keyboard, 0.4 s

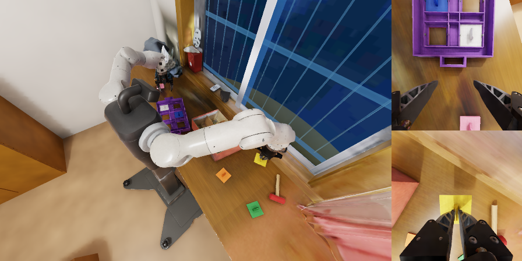R 405 819 365, 0 100 0, 88 0 -47, 8. L -260 832 1022, 2 99 -14, -97 -1 -24, 81. Camera 913, 0 82 58, 100 0 0

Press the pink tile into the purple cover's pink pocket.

R> x8 L> a60 r37 w107 i20 j5
